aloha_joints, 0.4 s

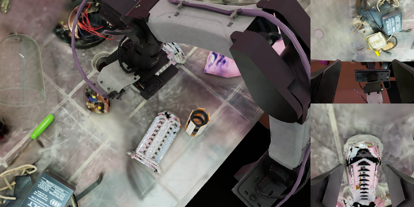R joints 5 114 76 -51 -14 -86, 357 -191 19, 0 24 -97, 100 2 1, 73. L joints 10 85 109 -88 5 10, 272 269 310, 44 -1 -90, -2 -100 0, 87. Camera 149 0 764, 18 -19 -96, -71 -70 0
[0.174, 1.491, 1.906, -1.531, 0.087, 0.174, 1.00, 0.094, 1.986, 1.323, -0.884, -0.239, -1.502, 0.84]

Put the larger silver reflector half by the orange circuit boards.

[0.174, 1.491, 1.906, -1.531, 0.087, 0.174, 1.00, 0.094, 1.936, 1.407, -1.016, -0.239, -1.492, 0.36]
